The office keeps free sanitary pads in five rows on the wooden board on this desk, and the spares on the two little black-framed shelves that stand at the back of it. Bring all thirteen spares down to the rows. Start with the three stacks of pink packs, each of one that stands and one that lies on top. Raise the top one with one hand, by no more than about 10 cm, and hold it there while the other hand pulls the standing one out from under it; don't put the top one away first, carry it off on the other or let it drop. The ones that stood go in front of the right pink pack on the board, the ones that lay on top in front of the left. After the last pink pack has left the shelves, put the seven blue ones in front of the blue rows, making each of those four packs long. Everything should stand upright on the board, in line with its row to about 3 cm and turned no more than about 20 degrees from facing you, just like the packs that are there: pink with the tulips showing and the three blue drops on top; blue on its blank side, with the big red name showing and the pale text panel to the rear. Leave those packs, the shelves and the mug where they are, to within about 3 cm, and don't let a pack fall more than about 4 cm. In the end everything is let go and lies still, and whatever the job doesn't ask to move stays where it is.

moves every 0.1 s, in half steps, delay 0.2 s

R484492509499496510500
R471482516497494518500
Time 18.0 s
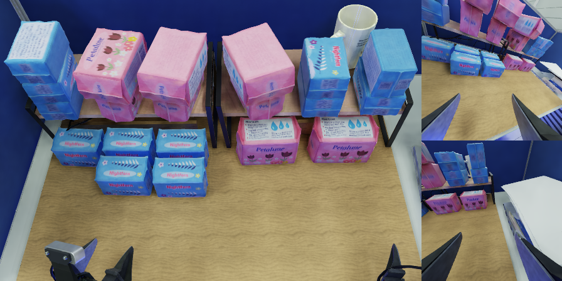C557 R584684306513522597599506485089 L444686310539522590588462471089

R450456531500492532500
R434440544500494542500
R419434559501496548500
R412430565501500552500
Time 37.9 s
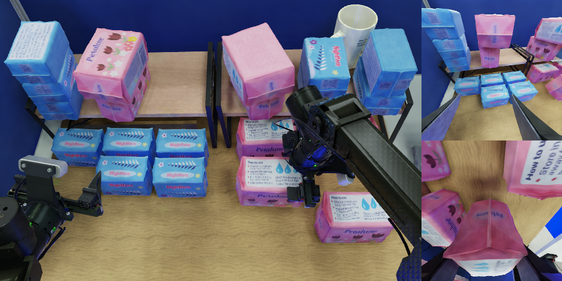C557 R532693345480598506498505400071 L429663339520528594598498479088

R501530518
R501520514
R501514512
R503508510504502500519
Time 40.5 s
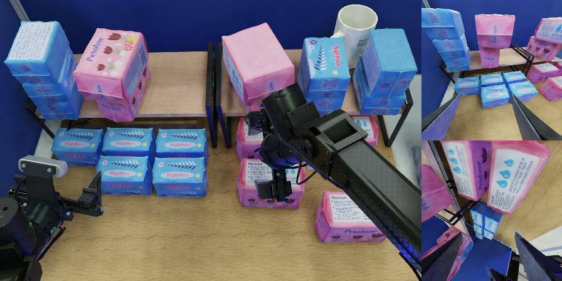C557 R509673349461583539511546412088 L429663339520528594598498479088

R364426542576472528500
R364424546580474527500
R377430549582478525500
R391432550582480525500
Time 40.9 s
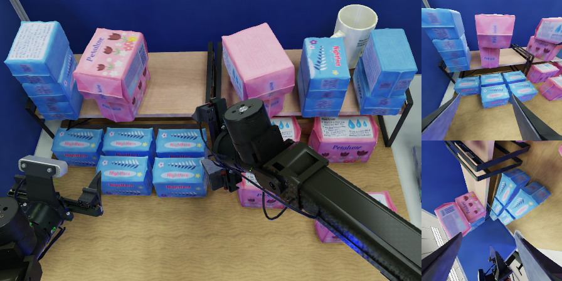C557 R483661355439552560514581443088 L429663339520528594598498479088

R418436543571486522500
R438440532561490521500
R463456512539494514500
R482474501520496507500
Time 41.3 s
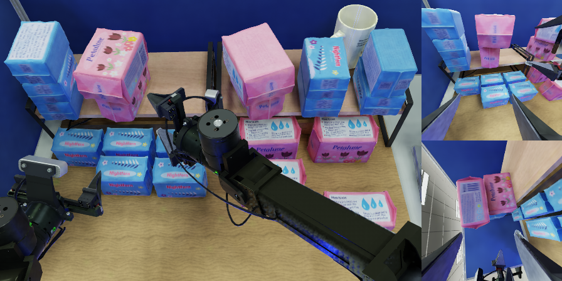C557 R465653364428518567507598480088 L429663339520528594598498479088

R492484498510496501500
R494490498506496502500
R494494498
R496494498
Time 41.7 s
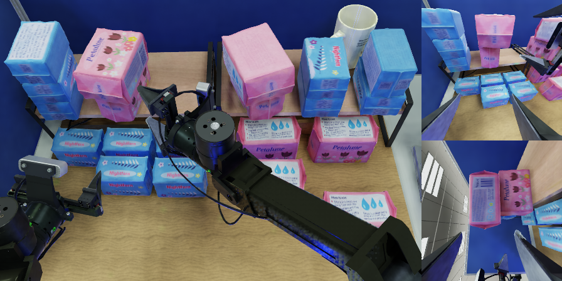C557 R461648365426504568502600496088 L429663339520528594598498479088

R496496498
R498496500
hold
hold
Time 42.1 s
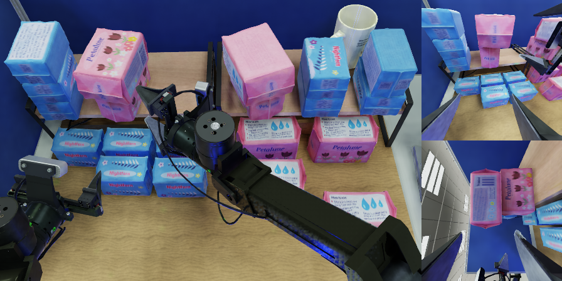C557 R461648365426503567501600497088 L429663339520528594598498479088

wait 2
R480498509500502500500
R459496520500506500500
R450504529
R450510535
